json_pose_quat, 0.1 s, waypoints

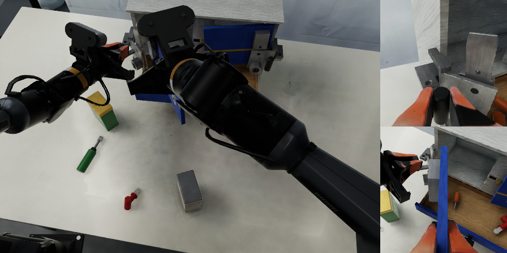R 332 78 307, 66 37 -65, 49 -87 0, 8. L 461 226 194, 89 -33 -32, -35 -94 0, 15. Camera 6 -3 704, 47 6 -88, 14 -99 1
{"right": {"position": [0.332, 0.078, 0.307], "rotation": [0.105, -0.880, -0.229, -0.403], "gripper": 0.008}, "left": {"position": [0.461, 0.226, 0.194], "rotation": [0.102, 0.800, -0.145, 0.574], "gripper": 0.015}}

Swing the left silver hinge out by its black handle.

{"right": {"rotation": [0.110, -0.879, -0.230, -0.404], "gripper": 0.000}, "left": {"position": [0.458, 0.223, 0.194], "rotation": [0.107, 0.795, -0.162, 0.575], "gripper": 0.000}}
